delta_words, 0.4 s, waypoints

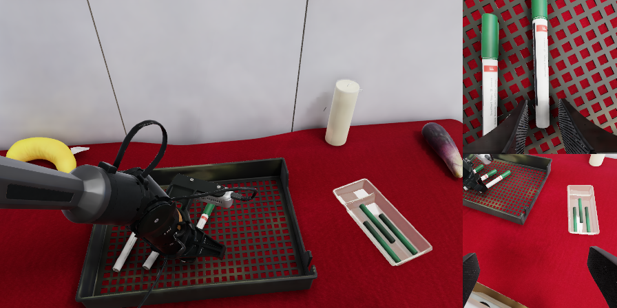R 250 321 147, -44 64 63, 86 9 50, 100. L -94 543 339, 10 95 30, 94 1 -34, 27. Camera 570, -2 69 73, 100 3 0

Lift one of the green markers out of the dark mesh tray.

R right 0 L down 15 tipaway 0 close 1
